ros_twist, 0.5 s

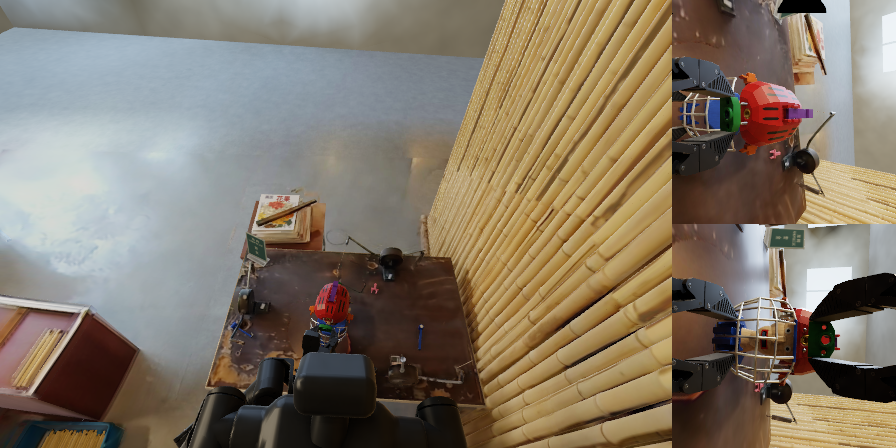R 342 34 62, 99 -11 -10, -11 -99 0, 45. L 347 33 187, 82 -14 -56, -17 -99 0, 45. Camera -99 -3 1261, 66 1 -75, 5 -100 2

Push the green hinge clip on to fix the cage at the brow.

right_twist: {linear: {x: 0.005, y: 0.000, z: 0.000}, angular: {x: 0.00, y: 0.00, z: 0.00}}
right_gripper: {position: 0.000}
left_twist: {linear: {x: 0.007, y: -0.001, z: -0.010}, angular: {x: 0.00, y: 0.00, z: 0.00}}
left_gripper: {position: 0.000}
